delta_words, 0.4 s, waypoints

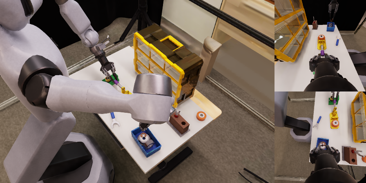R 32 1010 579, -18 96 20, 74 0 68, 31. L -136 1068 938, 47 71 -52, -74 0 -67, 22. Camera 1128, 0 78 63, 100 0 0

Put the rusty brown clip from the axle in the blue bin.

R right 4 down 14 near 9 tipaway 0 close 31 L tipaway 0 close 22
